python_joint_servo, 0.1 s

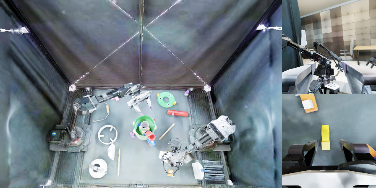R joints 32 5 29 -8 61 145, -144 -192 63, 15 -3 -99, 32 95 2, 48. L joints 34 29 -14 -102 99 108, 75 -35 364, -87 -43 23, -46 88 -10, 46. Camera -248 10 1228, 45 -1 -89, 0 -100 1
right.servo_j([0.550, 0.085, 0.509, -0.136, 1.072, 2.530])
right.gripper.move(0.048)
left.servo_j([0.596, 0.502, -0.250, -1.776, 1.724, 1.888])
left.gripper.move(0.046)

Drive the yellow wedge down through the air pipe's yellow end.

right.servo_j([0.569, 0.090, 0.515, -0.119, 1.069, 2.529])
right.gripper.move(0.047)
left.servo_j([0.592, 0.471, -0.142, -1.913, 1.711, 1.910])
